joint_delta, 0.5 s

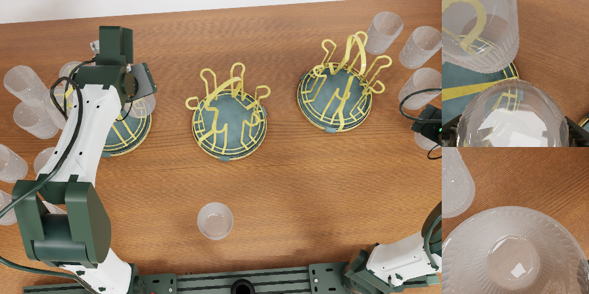R joints -38 100 53 -10 0 -1, 324 -504 74, 45 -36 -82, -61 -79 1, 93. L joints -6 104 84 -43 -8 -22, 442 228 158, 46 10 -88, 30 -95 6, 69. Camera 15 32 903, 34 0 -94, -6 -100 -2

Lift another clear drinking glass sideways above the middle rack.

R500500501500500500444 L500503500496502500524
